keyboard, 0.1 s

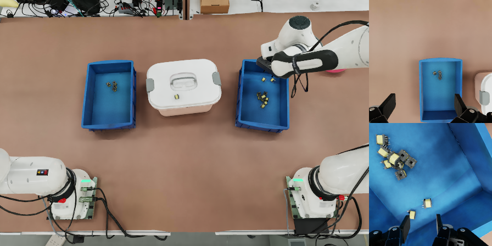R 418 946 618, 7 99 8, -76 0 65, 44. L -454 568 654, 4 100 4, 100 -4 4, 90. Camera 1040, -1 94 35, 100 1 0

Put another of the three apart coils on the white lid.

R> x1
